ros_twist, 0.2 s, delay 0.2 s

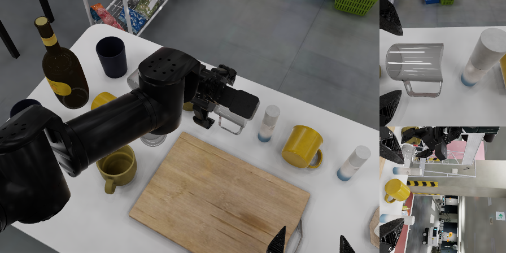R 455 -116 160, 95 30 7, 29 -95 5, 92. L 700 164 31, 46 -14 -88, -88 4 -47, 92. Camera 183 -15 837, 45 24 -86, 47 -88 0

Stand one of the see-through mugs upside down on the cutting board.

right_twist: {linear: {x: 0.087, y: -0.014, z: 0.002}, angular: {x: -0.28, y: -0.19, z: 0.21}}
right_gripper: {position: 0.092}
left_twist: {linear: {x: 0.004, y: -0.001, z: 0.004}, angular: {x: 0.00, y: 0.00, z: 0.00}}
left_gripper: {position: 0.032}
